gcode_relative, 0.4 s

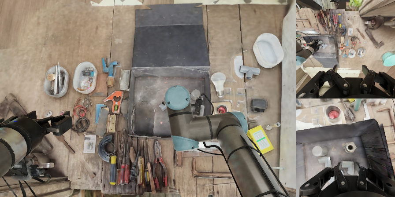R 453 -48 37, -1 -7 -100, -99 17 0, 57. L 380 307 438, 50 1 -86, -1 100 0, 87. Camera 276 -3 1029, 24 9 -97, 3 -100 -9

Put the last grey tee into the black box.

T1 G91 G1 X0.1 Y0.3 Z0.0 A0.0 B0.0 C0.0 S57.6
T2 G91 G1 X0.0 Y0.0 Z0.0 A0.0 B0.0 C0.0 S87.4
